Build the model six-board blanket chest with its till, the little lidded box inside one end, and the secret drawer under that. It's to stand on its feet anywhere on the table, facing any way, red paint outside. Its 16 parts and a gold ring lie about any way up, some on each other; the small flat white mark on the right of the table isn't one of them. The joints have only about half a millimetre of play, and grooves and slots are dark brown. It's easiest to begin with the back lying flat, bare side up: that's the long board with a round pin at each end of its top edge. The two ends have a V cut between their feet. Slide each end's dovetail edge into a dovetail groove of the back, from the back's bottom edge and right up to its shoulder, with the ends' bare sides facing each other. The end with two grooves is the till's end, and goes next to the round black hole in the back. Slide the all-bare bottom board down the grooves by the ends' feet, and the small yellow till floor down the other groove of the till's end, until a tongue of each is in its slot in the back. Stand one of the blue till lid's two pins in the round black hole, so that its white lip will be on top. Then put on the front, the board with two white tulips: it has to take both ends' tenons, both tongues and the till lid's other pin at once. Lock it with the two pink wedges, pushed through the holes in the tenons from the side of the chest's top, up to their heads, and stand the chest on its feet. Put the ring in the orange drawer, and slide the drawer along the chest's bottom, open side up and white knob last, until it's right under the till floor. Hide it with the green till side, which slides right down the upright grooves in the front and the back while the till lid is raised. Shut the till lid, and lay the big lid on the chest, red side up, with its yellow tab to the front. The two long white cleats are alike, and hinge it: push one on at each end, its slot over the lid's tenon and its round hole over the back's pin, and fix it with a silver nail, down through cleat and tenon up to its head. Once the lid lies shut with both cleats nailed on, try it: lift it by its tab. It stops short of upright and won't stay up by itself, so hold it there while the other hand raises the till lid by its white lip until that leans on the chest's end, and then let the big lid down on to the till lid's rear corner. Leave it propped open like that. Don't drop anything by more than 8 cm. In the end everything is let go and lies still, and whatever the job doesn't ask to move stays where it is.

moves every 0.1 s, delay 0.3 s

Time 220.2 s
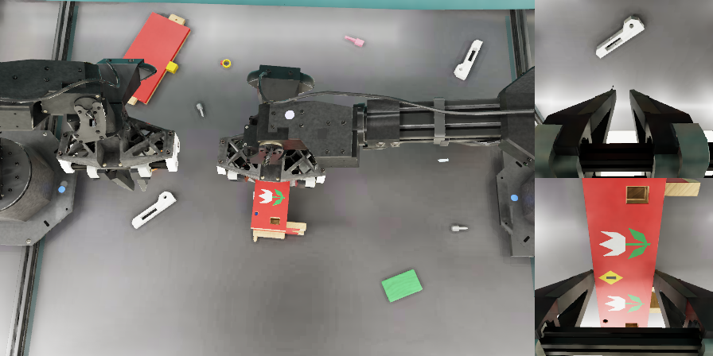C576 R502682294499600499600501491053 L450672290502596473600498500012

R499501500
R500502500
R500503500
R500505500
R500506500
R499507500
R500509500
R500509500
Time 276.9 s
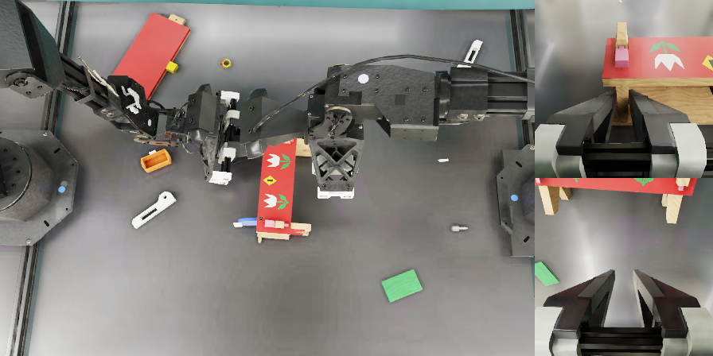C576 R524670297508600495503505600017 L502695312596527493492500400009

R560500545500501510500 L525438536500483482492
R563504537502501510500 L529429539500482482492
R564507530503501509500 L530426540499482483492
R557510520503502507500 L540439534498485493492
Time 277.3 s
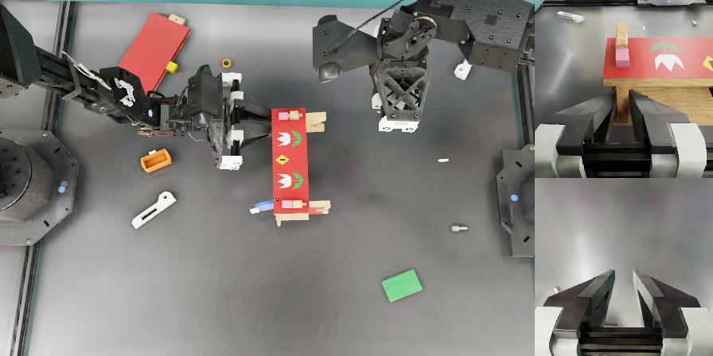C576 R545665320495600493502507600017 L507682320598518505505501400009

R550511514503502506500 L550454528498489503492
R535511506502501504500 L552475514498496515492
R524510503501501503500 L550487503498501522492
R511510500 L541495497498503526492
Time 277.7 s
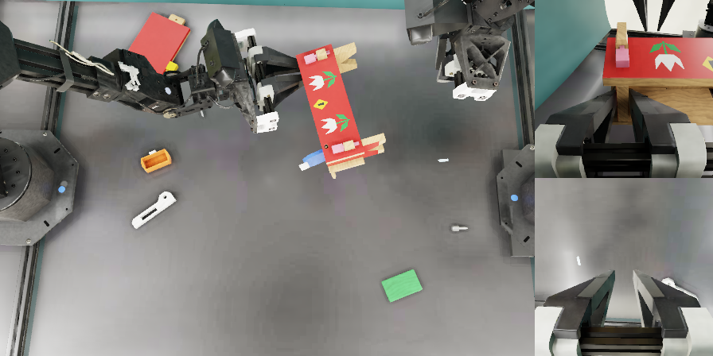C576 R567666331483599499502502600017 L519664334596509525525499403009

R504508499 L535498494499503527492
R501507499 L525496491499504528492
R500506499 L518491488498504528492
R499506499 L509485485498505528492
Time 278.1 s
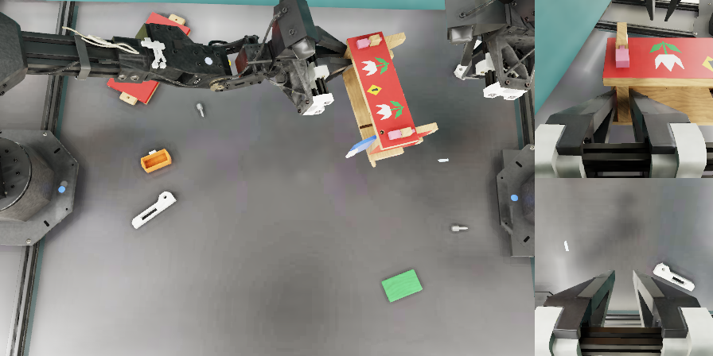C576 R575667333479598502502498600017 L533662337590537525525504403009

R500507499 L502480484498505527492
R500506499 L492475481498505527492
R500505499 L484472480498505528492
R499502500 L473481475496505531492
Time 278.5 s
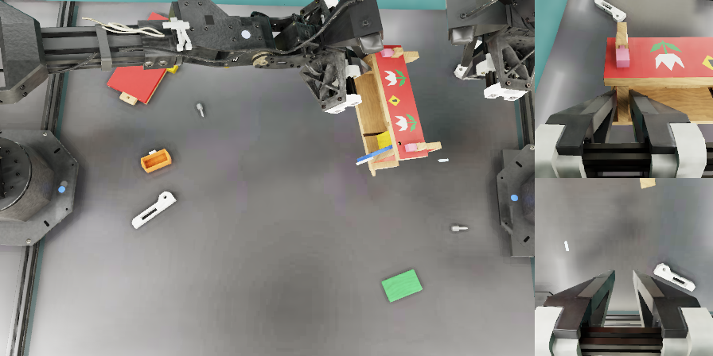C576 R575667333479598502502499600017 L537662333570568520518511402009

R500502499 L465494470495506534492
L459518466493505536492
L458536464492505537492
L460546467493504533492
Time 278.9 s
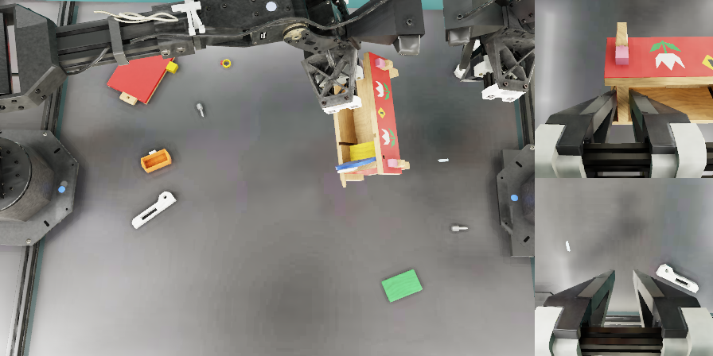C576 R575668333479598500502500600017 L529657327539591514508512401009

L463547470493503529492
L470539475495503523492
L474533480496502520492
L484525486497501512492
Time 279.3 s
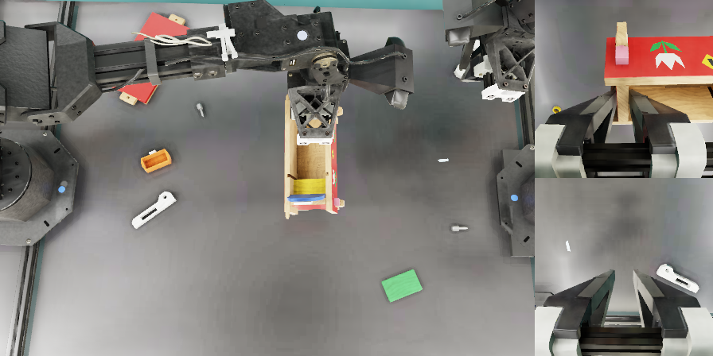C576 R575668333479598500502500600017 L513670317497600505500505400009

L491520490498501507492
L496511494
L499505495
L501501495
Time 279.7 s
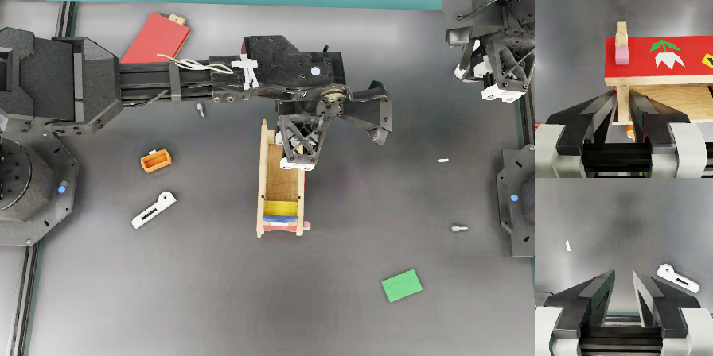C576 R575668333479598500502500600017 L505681312476597502497501400009

L501501495
L501500495
L501499496
L501499496
L500499498
hold
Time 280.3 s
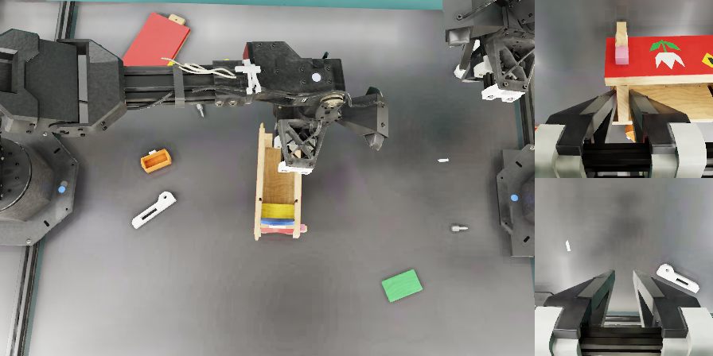C576 R575668333479598500502500600017 L504683311474597501497501400009

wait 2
L500503500498499500491
L500506500497498500491
L499507501497498500491
L500507503
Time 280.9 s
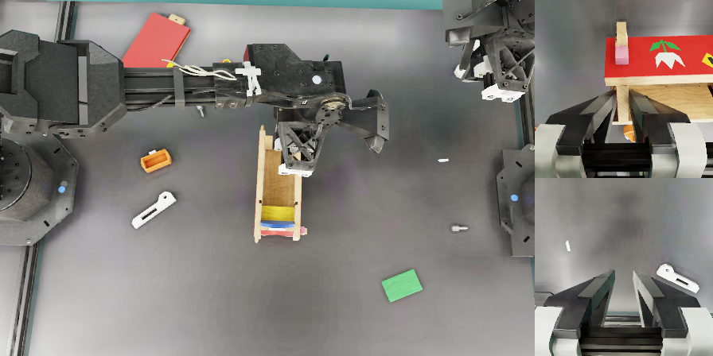C576 R575668333479598500502500600017 L504683310474597501496500400009

L499507505
L499505505
L498504505
L499502505
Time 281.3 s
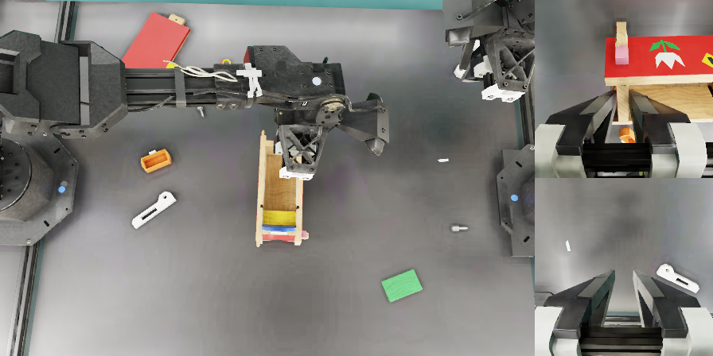C576 R575668333479598500502500600017 L505685309475597498497497400009

L499502505
L499501505
L499502505
L499501505
L499501504
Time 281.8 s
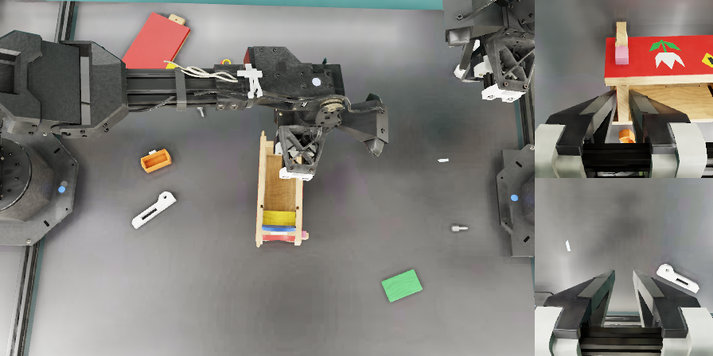C576 R575668333479598500502500600017 L505685309475597498497497400009

L499501503
L499501502
L500500502
L500500503
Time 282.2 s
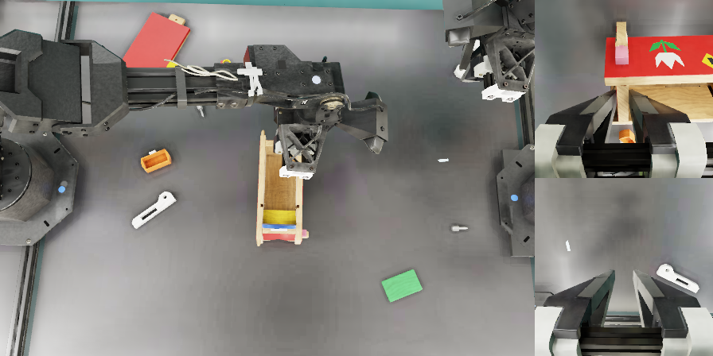C576 R575668333479598500502500600017 L505686309475597497498497400009

L500501502
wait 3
L500500500500500500517
L500500501500500500517
L499501500500500500513
L500499497
L501499495
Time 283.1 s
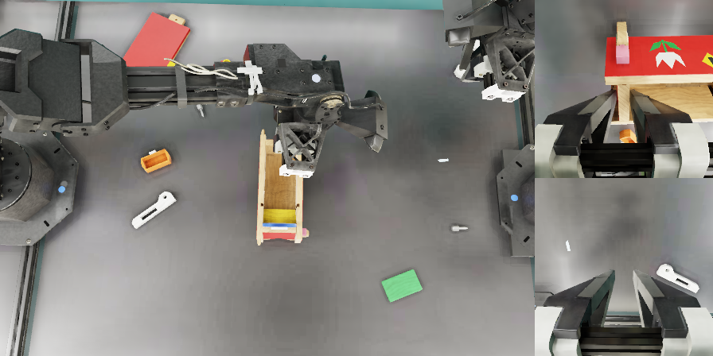C576 R575668333479598500502500600017 L504686310475597497498497400017

L501498495
L501498496
L503488496
L506478497
L500468500501498498500
L493466501501496497500
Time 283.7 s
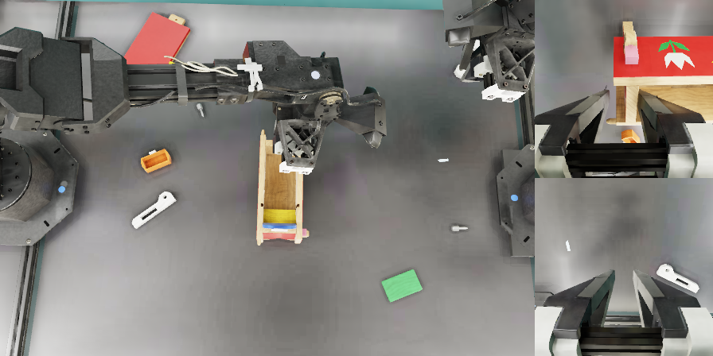C576 R575668333479598500502500600017 L504686311474597497499497400025

L477460503502492493500
L463457504503489491500
L451463505503487490500
L444472505503486490500
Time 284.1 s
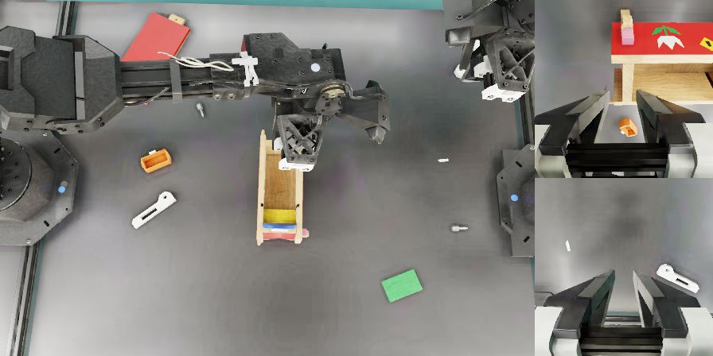C576 R575668333479598500502500600017 L503679310474597497501497400025

L445495504503486491521
L448515502502487492521
L449533500502488493512
L449540500502489494500
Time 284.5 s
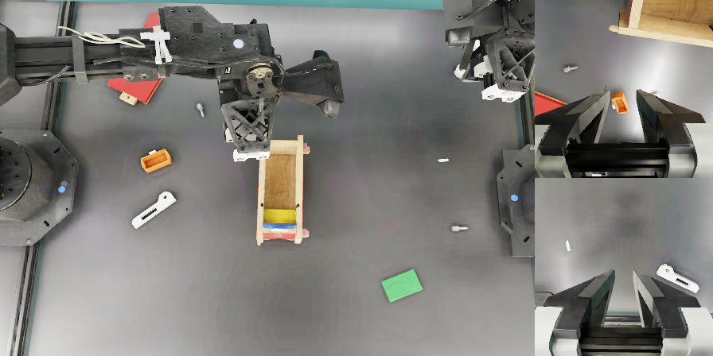C576 R575668333479598500502500600017 L486668311485599498515500401029

L448544497501489494500
L446544496501489494500
L451540496501491495500
L457536496501492496500
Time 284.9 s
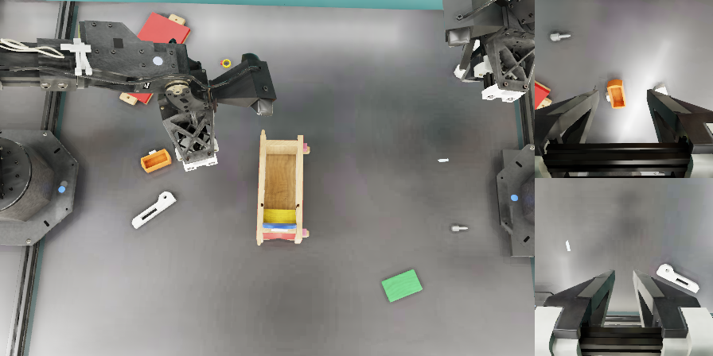C576 R575668333479598500502500600017 L470677310493600499527501404045

L474530498500494498500
L486526500500497500500
L495516501
L496511501
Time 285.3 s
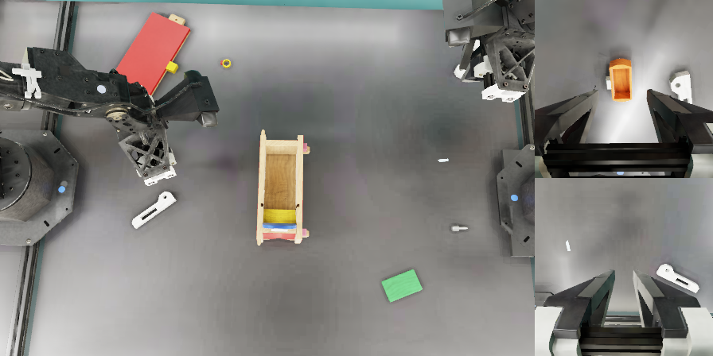C576 R575668333479598500502500600017 L451691308500600500537500407045

L497507501
L496506501500498502500
L496506501500498502500
L497506501
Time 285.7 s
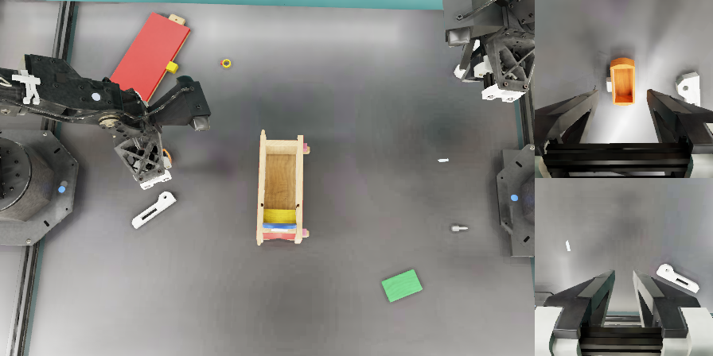C576 R575668333479598500502500600017 L450695308502600500538499408045

L498505501
L498503501
hold
hold
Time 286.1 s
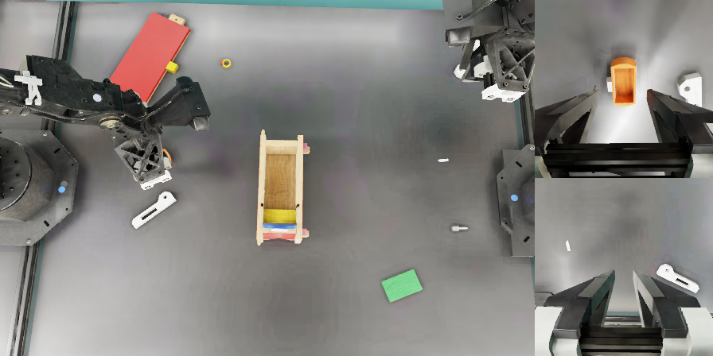C576 R575668333479598500502500600017 L449696308501600500539500408045

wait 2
L500494500500511501500
L501488500500521501500
L503478500500536500500
L505469500501545498500
L505471500501550497500
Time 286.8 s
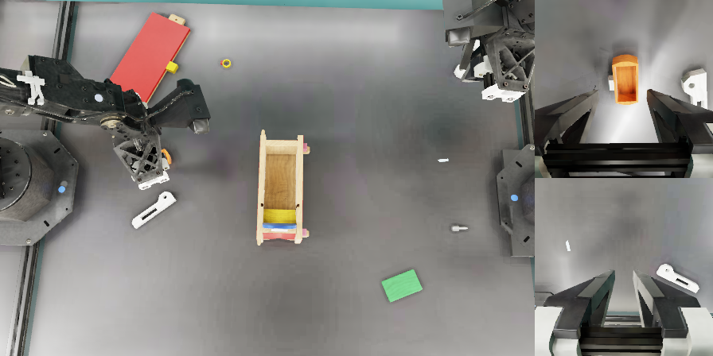C576 R575668333479598500502500600017 L448696308499600500532500405045

L505476499501552497500
L505482499500553498500
L506486499500553498500
L506489498500552498500
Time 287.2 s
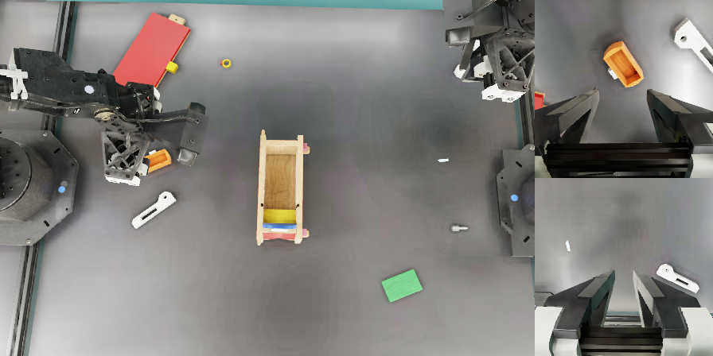C576 R575668333479598500502500600017 L448689309498600500476499403046

L506490498501552498500
L507491497501553498500
L507491497500553498500
L507491496500553498500
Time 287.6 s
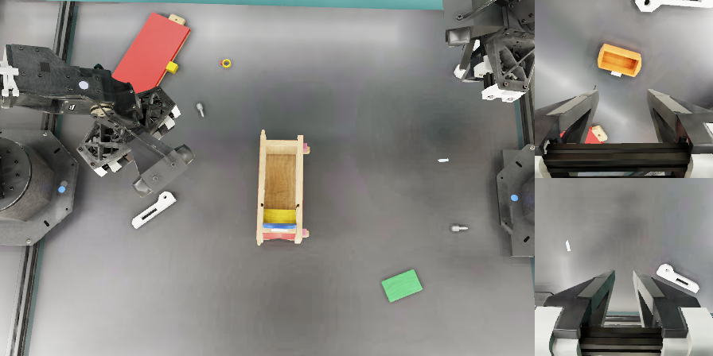C576 R575668333479598500502500600017 L448687309498600500420498440046

L506492497500553498500
L506496496500553498500
L506500495500553498500
L506506495500553498500
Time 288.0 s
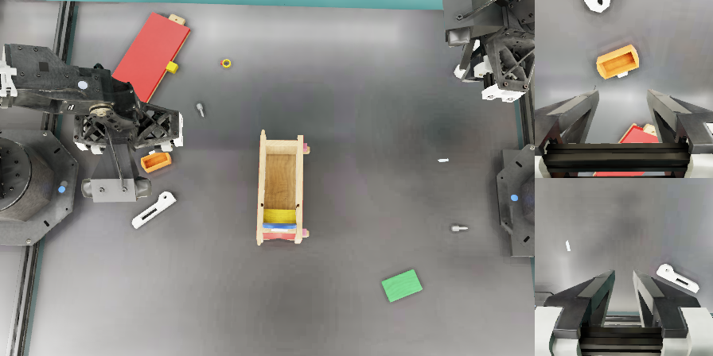C576 R575668333479598500502500600017 L448686309498600500400498504046

L504514495500552499500
L501520495500545500500
L500522494500539501500
L500521494500524501500
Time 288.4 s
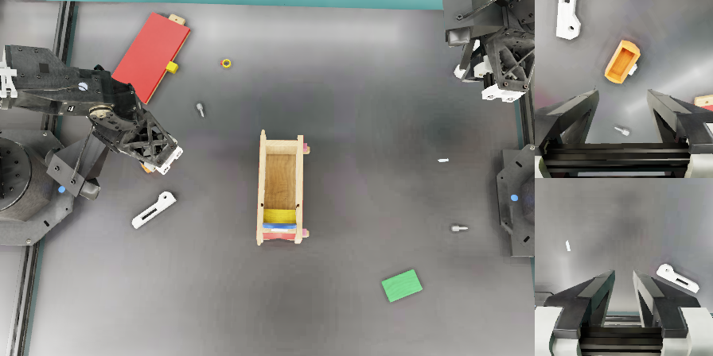C576 R575668333479598500502500600017 L450687308501600501425500566046

L500520495500512501500
L499514496499505501500
L499506496499503500500
L498502497
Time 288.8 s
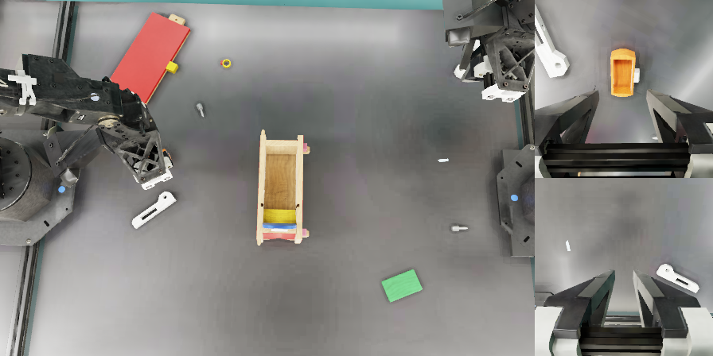C576 R575668333479598500502500600017 L450694308501600501457500590046

L499501497
L499501497
L498501497
L498501498
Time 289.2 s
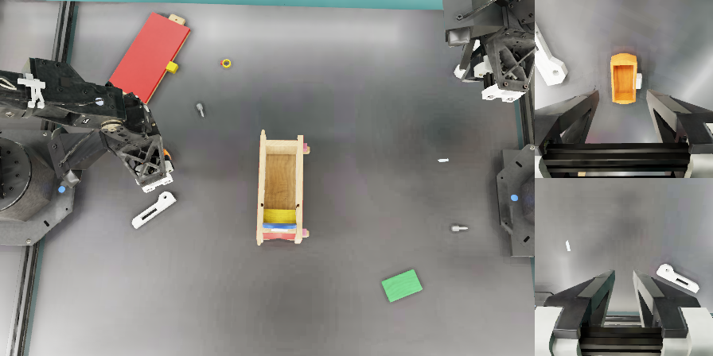C576 R575668333479598500502500600017 L450696307501600500460500592046

hold
hold
hold
hold
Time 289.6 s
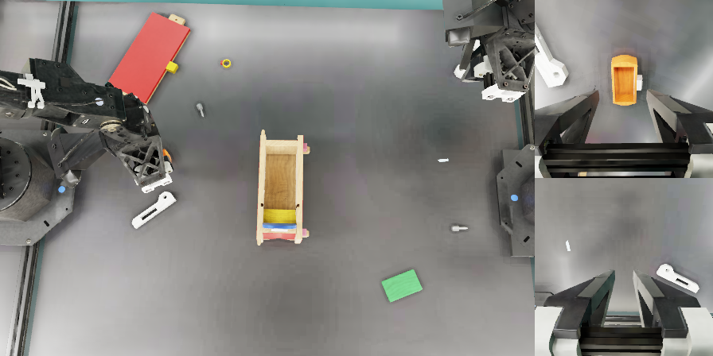C576 R575668333479598500502500600017 L450696307501600500460501592046

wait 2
L501493500500490500500
L501487500500479500500
L502478502500465499500
L504471503500455498500
L504473503500450498500
L504477503500448498500
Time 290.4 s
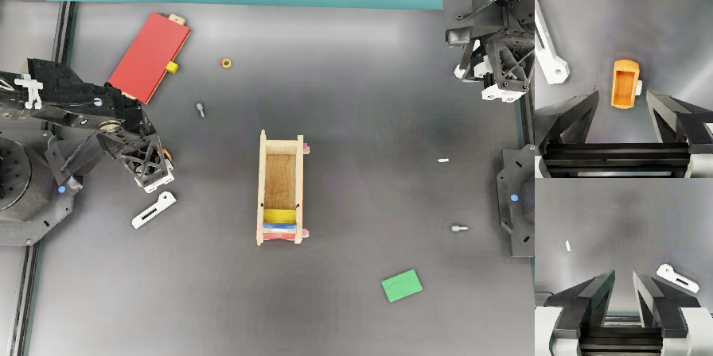C576 R575668333479598500502500600017 L449695307499600499445500583046

L504483504500447498500
L505486504501447497500
L505489504501447497500
L505491504500447497500
